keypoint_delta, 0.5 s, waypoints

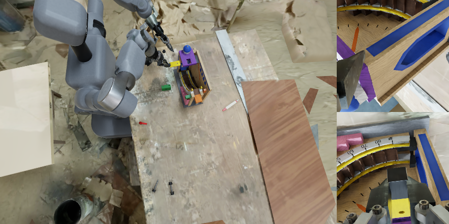R 0 850 548, 49 86 11, -21 -1 98, 18. L 31 883 684, 59 59 -55, -12 74 66, 80. Camera 1088, 1 96 26, 100 -1 0

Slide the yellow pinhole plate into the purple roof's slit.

R509501502497499518504499484 L500500500500503503501496497
